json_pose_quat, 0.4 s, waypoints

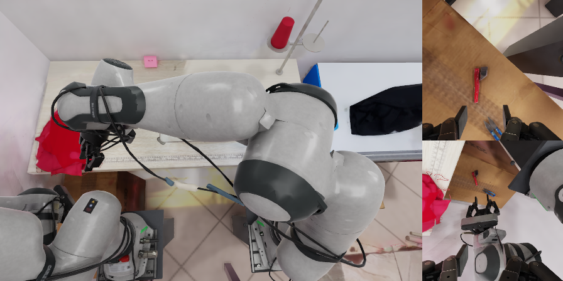R 229 368 220, -54 48 -69, -81 -51 28, 51. L 72 533 -94, -6 -20 -98, -73 -65 19, 51. Camera 67 8 919, 30 -6 -95, -5 -100 5
{"right": {"position": [0.229, 0.368, 0.220], "rotation": [0.065, -0.779, 0.489, 0.387], "gripper": 0.051}, "left": {"position": [0.072, 0.533, -0.094], "rotation": [0.107, 0.909, -0.402, 0.012], "gripper": 0.051}}

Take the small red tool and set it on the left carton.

{"done": true}
